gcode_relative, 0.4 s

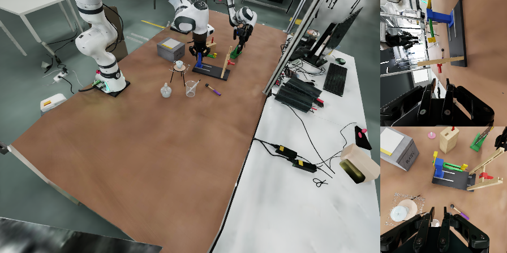R 476 -174 212, -2 25 -97, 94 34 7, 30. L 661 168 161, 6 -91 -41, 6 41 -91, 33. Camera 860 -1147 876, -22 54 -81, 89 46 7

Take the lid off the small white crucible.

T1 G91 G1 X-41.8 Y-16.1 Z4.8 A-4.7 B-0.6 C3.9 S29.7
T2 G91 G1 X-15.1 Y39.5 Z6.0 A4.9 B-4.8 C-3.5 S33.6
